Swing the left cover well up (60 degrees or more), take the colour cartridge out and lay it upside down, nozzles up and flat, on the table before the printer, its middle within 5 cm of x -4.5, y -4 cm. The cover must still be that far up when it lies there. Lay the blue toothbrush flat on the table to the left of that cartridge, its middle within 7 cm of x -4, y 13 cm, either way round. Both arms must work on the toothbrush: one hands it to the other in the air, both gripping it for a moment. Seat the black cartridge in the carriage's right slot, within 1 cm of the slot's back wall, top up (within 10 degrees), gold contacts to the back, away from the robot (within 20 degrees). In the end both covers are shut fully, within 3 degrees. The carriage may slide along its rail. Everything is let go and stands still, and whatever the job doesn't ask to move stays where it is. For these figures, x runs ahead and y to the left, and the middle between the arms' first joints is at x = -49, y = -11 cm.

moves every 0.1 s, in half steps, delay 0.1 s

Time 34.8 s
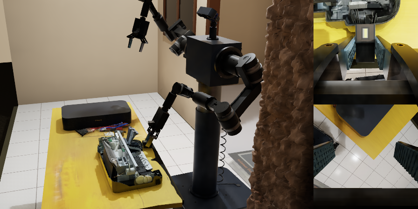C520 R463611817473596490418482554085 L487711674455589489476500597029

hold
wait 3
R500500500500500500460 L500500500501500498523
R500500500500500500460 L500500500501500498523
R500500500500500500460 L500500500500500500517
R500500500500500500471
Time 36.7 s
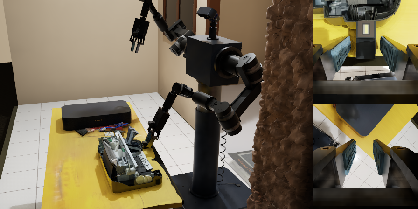C520 R463611817473596490418482554027 L489710674456589490476499597049

L510476502
L509480503
L503476503498502499500
L497474501497504501500
L495472502497506501500
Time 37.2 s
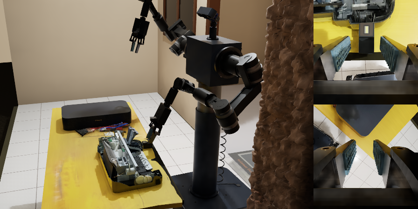C520 R463611817473596490418482554027 L490704675456589490477500597049

L495472502496506501500
L495472502
L494478506491516501500
L490480509484528503500
L489480513484528503500
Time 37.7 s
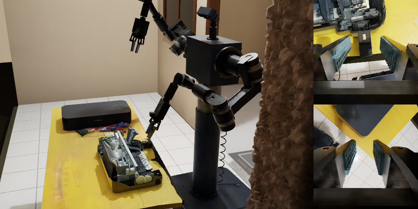C520 R463611817473596490418482554027 L489698676454588489491508599049

L488480515484528503500
L489482513483528505500
L489482513483528505500
L489482513484528503500
L488482515484528503500
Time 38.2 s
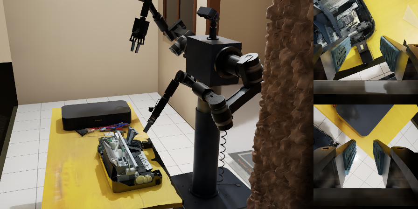C520 R463611817473596490418482554027 L485692680448585489518524595049

L489480513483528505500
L489480513483528505500
L489482513484528503500
L489482513484528503500
L489480513483528505500
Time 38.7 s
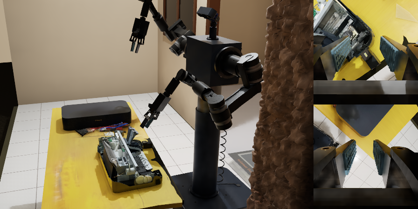C520 R463611817473596490418482554027 L483688682443581490542540582049

L487478512483528505500
L487478512486524503500
L487478512489522502500
L490482509491518501500
L490482509489518502500
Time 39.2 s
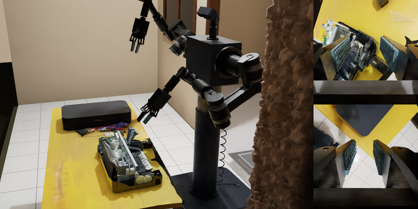C520 R463611817473596490418482554027 L479682686438578493557550565049

L488478510486522503500
L488480509490518503500
L489482507491516501500
L488478509489520502500
L490480509490518503500
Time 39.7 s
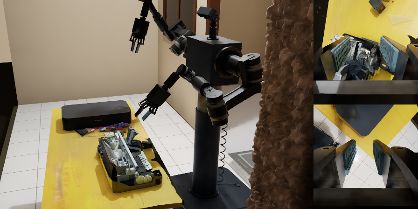C520 R463611817473596490418482554027 L476676689435576497567559545049

L488482509489518502500
L488478509487522502500
L491480507490518503500
L489480507490516503500
L488478509489520502500
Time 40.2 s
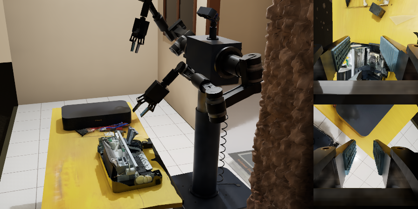C520 R463611817473596490418482554027 L473671691434575501573564526049

L488480509490518503500
L489482507489518502500
L488480509487522502500
L490480509490518503500
L488480509490516503500
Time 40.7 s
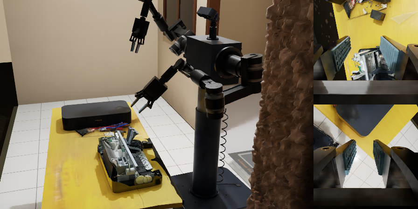C520 R463611817473596490418482554027 L470665693433574506574567504049

L488478509489520502500
L489480507491518501500
L495492502496508501500
hold
hold
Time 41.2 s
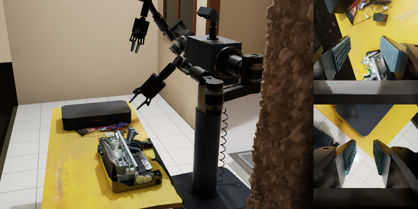C520 R463611817473596490418482554027 L469662695433573509573568491049

hold
R496502499
R485506495503506499500
R471510487508514496500
R459518479510518495500
R448528468512520496500
R439540458515522495500
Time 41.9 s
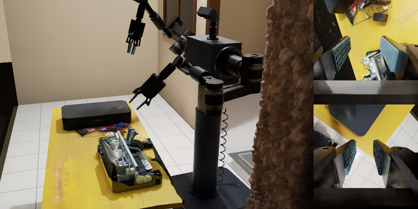C520 R454614813474597500426480564027 L469662695433573509573568491049

R433556446517524495500
R434572431518524498500
R441588417517522500500
R449604405516520502500
R462620393515518501500
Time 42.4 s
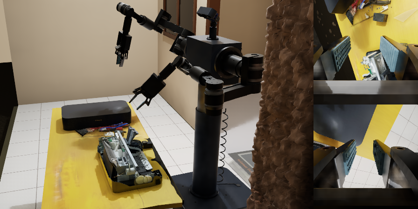C520 R437635793477595520443470577027 L469662695433573509573568491049

R480634384512514502500
R500644379509512503500
R521648378506510502500
R541644383504506501500
R556634388502506501500
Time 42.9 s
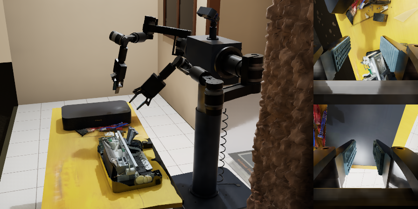C520 R438672762477593529455463582027 L469662695433573509573568491049

R565622398498504499500
R566604411496502499500
R562582429496504499500
R551560448
R530534470
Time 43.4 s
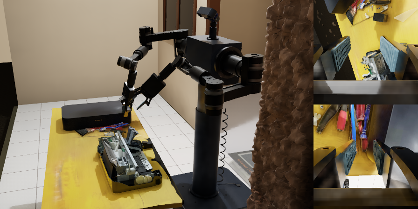C520 R452696742479594528459465584027 L469662695433573509573568491049

R512512490
hold
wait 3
R497510501500500500489
R496520505500498500489
R496522505500496500493
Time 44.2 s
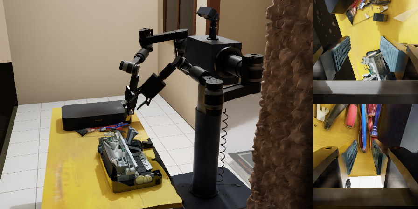C520 R454700739479594528459466584014 L469662695433573509573568491049

R496520505
R499518504
R499518504
R497516503500496500500
R497512501
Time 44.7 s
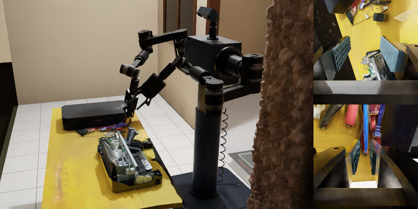C520 R454705740478594527457466584014 L469662695433573509573568491049

R499510502
R499510504
R497510503
R497508503
R499508502
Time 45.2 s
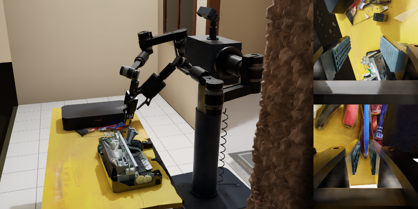C520 R453708741478594527456466583014 L469662695433573509573568491049

R499508502
R499506502
R497506503
R497506501
R499504502
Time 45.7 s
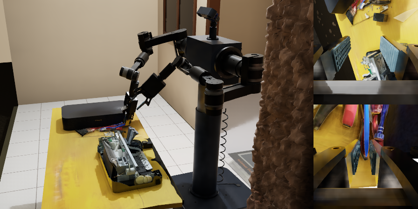C520 R452709741478594527457466583014 L469662695433573509573568491049

R497504501
R497504501
R498504499
R498504499
R497504501
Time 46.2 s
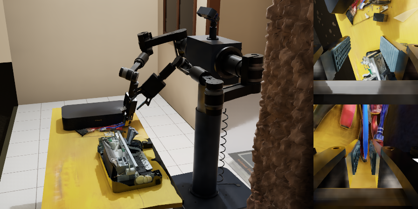C520 R452710742478594527457466583014 L469662695433573509573568491049

R497504501
R497504501
R497504501
R498504499
hold
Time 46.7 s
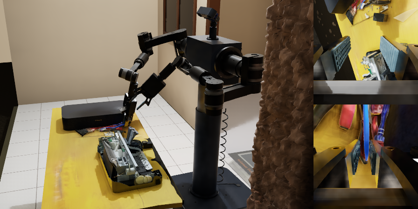C520 R451711742478594527457466583014 L469662695433573509573568491049

hold
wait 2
R500500500500500500495
R500500500500500500495
R499500502500500500495
R500500500500500500495
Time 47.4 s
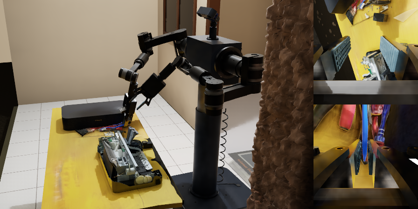C520 R451712742478594527457466583009 L469662695433573509573568491049

R500500500500500500495
R500500500500500500495
R500500500500500500495
R500500500500500500495
R500500500500500500505
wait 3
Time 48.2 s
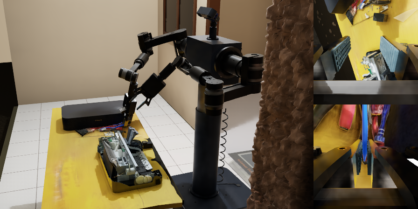C520 R451712742478594527457466583007 L469662695433573509573568491049

R503490497
R504478495
R505474493
R505474491
R505474491
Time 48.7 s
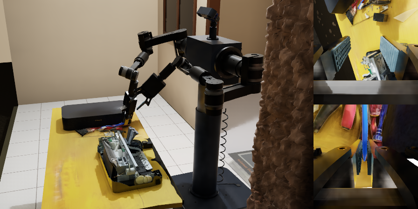C520 R452707741478594527456466583007 L469662695433573509573568491049

R505474491
R507474492
R508474490498498499500
R508474490
R509476488498492499500
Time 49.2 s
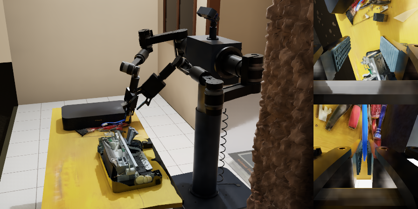C520 R454700738478594526455466583007 L469662695433573509573568491049

R507476486496488499500
R507476488496488499500
R505482491496490499500
R508482490496490499500
R509478488497486497500
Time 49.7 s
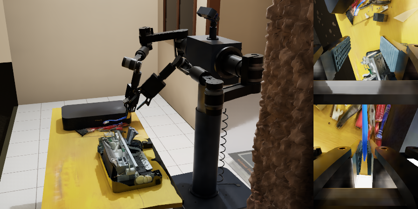C520 R456695735477595521447469579007 L469662695433573509573568491049

R509476486497486497500
R506482489496490499500
R506482489496490499500
R509478488496488499500
R509476486496486499500
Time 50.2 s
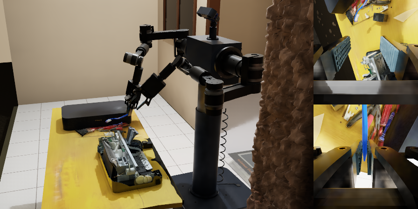C520 R459689732477596515436473572007 L469662695433573509573568491049

R506482489496490499500
R506482489496490499500
R509478488496488499500
R509476486496488499500
R508482490496490499500
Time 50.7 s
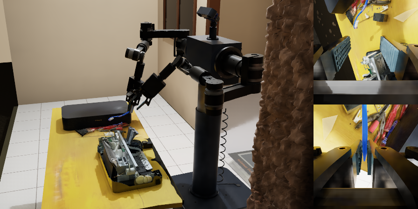C520 R461684728477597509428477565007 L469662695433573509573568491049

R506482489496490499500
R507480486497486497500
R508478484497486497500
R507482488496490499500
R507482488496488499500
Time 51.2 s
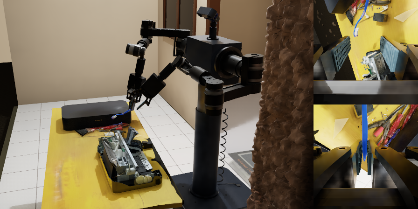C520 R463679725479598504420480557007 L469662695433573509573568491049

R505478485498482499500
R504484489498486499500
R505486487496484499500
R506482483497476497500
R504480482499476497500
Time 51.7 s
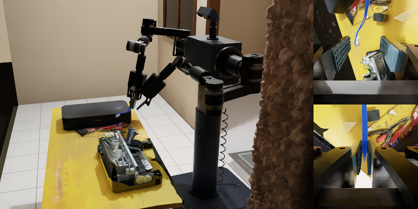C520 R465674721480598497410483541007 L469662695433573509573568491049

R505478481498478499500
R505478481496476499500
R505480481497476497500
R505482481497476497500
R504480482496476499500
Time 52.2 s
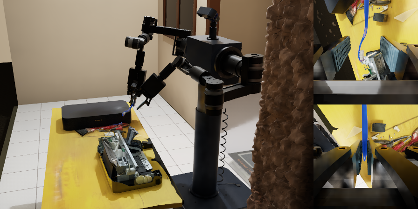C520 R466669716484598491403486519007 L469662695433573509573568491049

R502488490498488499500
R499496497
hold
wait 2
L496504501500500500494
L491510501500500500494
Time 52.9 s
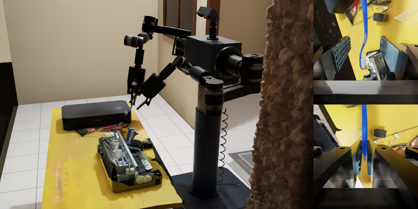C520 R466667715485598489402486514007 L468662695433573508573568491048

L489512500500500500490
L491512501500500500495
L493510502
L495508502
L495508502
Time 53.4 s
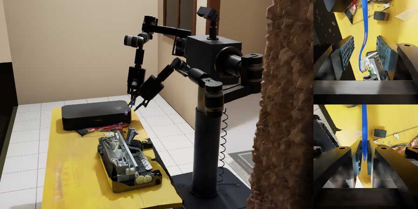C520 R466667715485598489402486514007 L466665695433573508573568491037

L493508502
L495506502500500500494
L496504501500500500494
L496504501500500500495
L496506501
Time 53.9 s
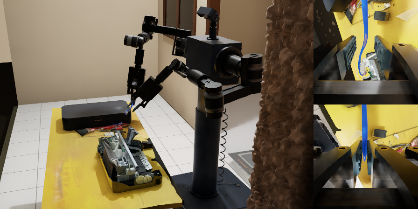C520 R466667715485598489402486514007 L464666695433573508573568491030

L497504501
L497504501
L497504501
L496504501
L496504501
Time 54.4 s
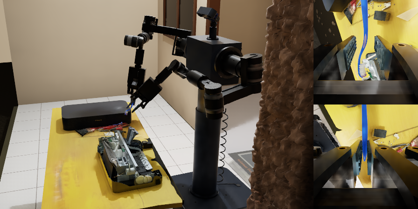C520 R466667715485598489402486514007 L463668695433573508573568491030

hold
L497502501
L497504501
L497504501
L498504499
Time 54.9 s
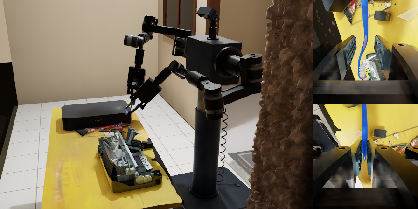C520 R466667715485598489402486514007 L463668695433573508573568491030

L498502499
hold
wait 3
L500502500500500500495
L500500500500500500495
L500500500500500500491
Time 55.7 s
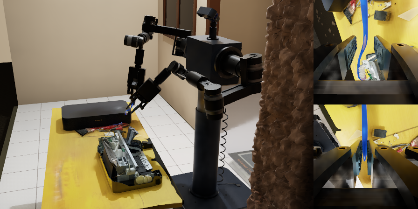C520 R466667715485598489402486514007 L462669695433573508573568491025

L500500500500500500491
L499500502500500500491
L498500499500500500492
L500500500500500500494
L500500500500500500495
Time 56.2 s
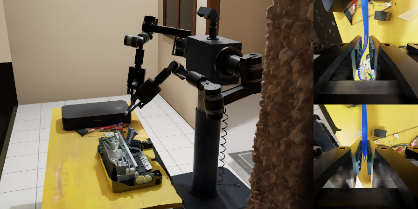C520 R466667715485598489402486513007 L462669695433573508573568490010

L500500500500500500495
L500500500500500500495
L500500500502498501495
L500500500500498500506
hold
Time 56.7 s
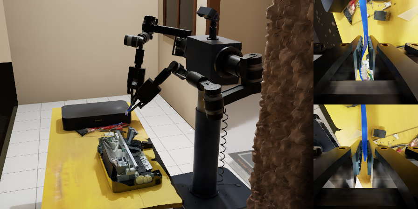C520 R466667715485598489402486513007 L463669696433573508573568490009

hold
hold
hold
L500500500500500500514
L500500500500500500511
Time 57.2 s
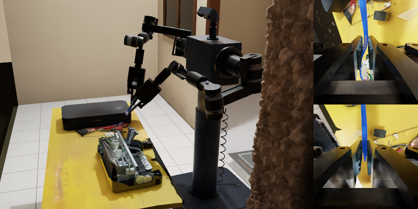C520 R466667715485598489402486514007 L463669696433574508573568492011

L500500500500502500508
hold
hold
hold
L497502501
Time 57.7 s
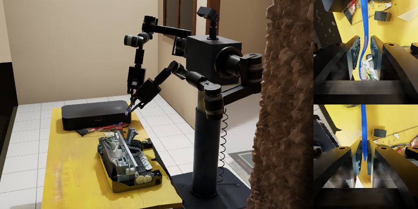C520 R466667715485598489402486514007 L462669696433573508573568492017

L496504501
L498504499
L498502499
L496502501
L497504501
